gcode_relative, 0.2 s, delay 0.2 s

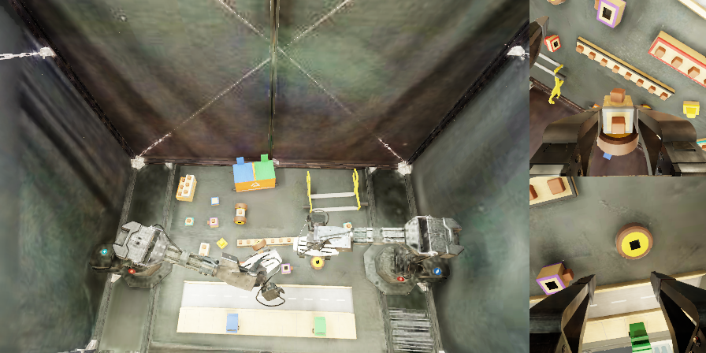R 14 -164 97, -7 -7 -100, -9 -99 7, 55. L 11 19 159, 52 -16 -84, -37 85 -38, 31. Camera -224 7 1240, 44 1 -90, 3 -100 0

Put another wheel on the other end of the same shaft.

T1 G91 G1 X-0.5 Y-3.6 Z-9.1 A-1.3 B-0.6 C0.3 S54.6
T2 G91 G1 X0.7 Y0.1 Z-0.4 A-2.3 B-1.2 C3.0 S0.0
